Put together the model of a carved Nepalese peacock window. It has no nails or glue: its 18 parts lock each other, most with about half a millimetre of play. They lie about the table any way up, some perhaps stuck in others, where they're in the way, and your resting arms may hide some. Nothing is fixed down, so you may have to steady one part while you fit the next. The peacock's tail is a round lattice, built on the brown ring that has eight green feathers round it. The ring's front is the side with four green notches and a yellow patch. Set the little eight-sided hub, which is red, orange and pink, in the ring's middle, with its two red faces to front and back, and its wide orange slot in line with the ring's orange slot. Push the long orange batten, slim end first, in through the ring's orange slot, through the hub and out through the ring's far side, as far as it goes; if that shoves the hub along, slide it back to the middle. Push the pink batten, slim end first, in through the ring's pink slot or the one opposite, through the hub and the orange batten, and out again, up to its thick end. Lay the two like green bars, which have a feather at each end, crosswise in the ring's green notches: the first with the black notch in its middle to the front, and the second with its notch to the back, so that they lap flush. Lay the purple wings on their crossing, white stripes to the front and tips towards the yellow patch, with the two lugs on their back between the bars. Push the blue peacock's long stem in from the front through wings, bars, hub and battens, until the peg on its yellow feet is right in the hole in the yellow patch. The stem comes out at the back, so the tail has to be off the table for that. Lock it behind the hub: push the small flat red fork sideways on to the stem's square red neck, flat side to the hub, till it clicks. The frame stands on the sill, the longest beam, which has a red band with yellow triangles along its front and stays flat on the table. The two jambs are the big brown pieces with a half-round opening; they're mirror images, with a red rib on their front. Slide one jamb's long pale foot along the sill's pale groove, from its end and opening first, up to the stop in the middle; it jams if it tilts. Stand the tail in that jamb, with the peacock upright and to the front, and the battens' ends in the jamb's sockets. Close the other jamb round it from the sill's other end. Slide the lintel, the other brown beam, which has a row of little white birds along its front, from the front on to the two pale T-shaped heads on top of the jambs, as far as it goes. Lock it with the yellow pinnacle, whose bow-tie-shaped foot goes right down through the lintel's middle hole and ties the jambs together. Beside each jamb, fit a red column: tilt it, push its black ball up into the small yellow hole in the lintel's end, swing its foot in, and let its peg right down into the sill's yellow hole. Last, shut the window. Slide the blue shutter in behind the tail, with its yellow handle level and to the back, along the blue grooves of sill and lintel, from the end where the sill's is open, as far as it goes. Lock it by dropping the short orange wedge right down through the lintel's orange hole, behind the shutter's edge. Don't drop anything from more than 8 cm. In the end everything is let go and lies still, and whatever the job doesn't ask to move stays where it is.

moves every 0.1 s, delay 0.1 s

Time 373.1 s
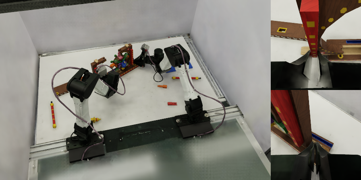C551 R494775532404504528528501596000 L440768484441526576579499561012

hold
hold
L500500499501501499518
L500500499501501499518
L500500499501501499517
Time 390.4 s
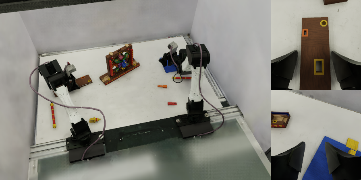C551 R545769535434518573574501567049 L405782490576550543549501413085

L499503499
L500502499
L500502499
hold
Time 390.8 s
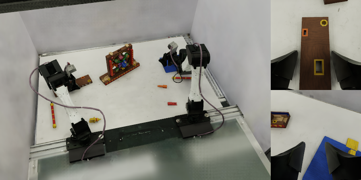C551 R545769535434518573574501567049 L405782490576550543549500413085

hold
L499500500500500500460
L499500500500500500460
L499500500500500500460
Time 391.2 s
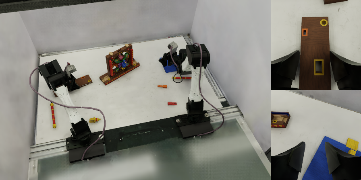C551 R545769535434518573574501567049 L405782490576550542549500413072

L500500500500500501460
L500500500500500501460
L500500500500500501460
hold
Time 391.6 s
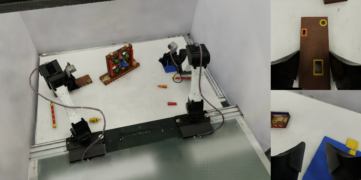C551 R545769535434518573574501567049 L405782490576550542549500413069

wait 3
L500490500
L500480500
L501465501
L502450502
L507426505501500503490
L511405512503500505490
L521392513504501507490
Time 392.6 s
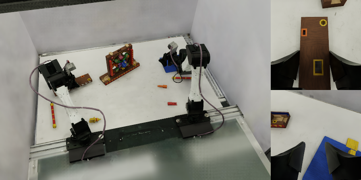C551 R545769535434518573574501567049 L406776490576550541549497413069

L529390510502501508490
L537398501500500507490
L541406495497498507490
L544413489497497507490
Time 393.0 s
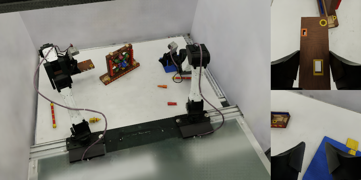C551 R545769535434518573574501567049 L416746495573555542547505412069

L545415487498496507490
L548419485500496507490
L549422484501495506490
L554427483502493506490
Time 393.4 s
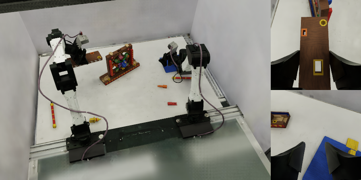C551 R545769535434518573574501567049 L430728493570559540547504412069

L557429484503492505490
L563436488504490503490
L566439495507489501490
L569453507508487497490
